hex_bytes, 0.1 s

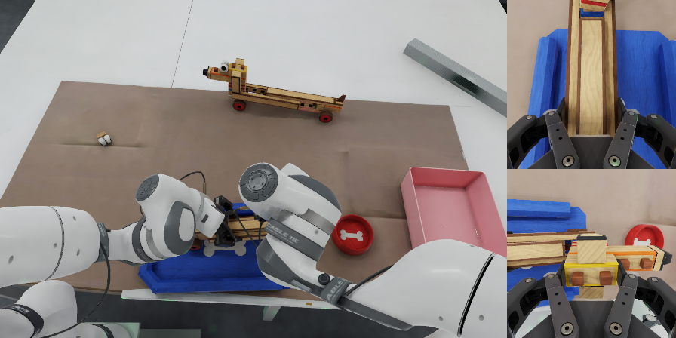R 106 792 326, 25 94 22, 96 -26 2, 64. L -28 905 333, 55 83 3, 6 0 -100, 64. Camera 975, 2 86 51, 100 -2 0

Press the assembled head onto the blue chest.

80681580983E7F681DB78800800800800800800B9A
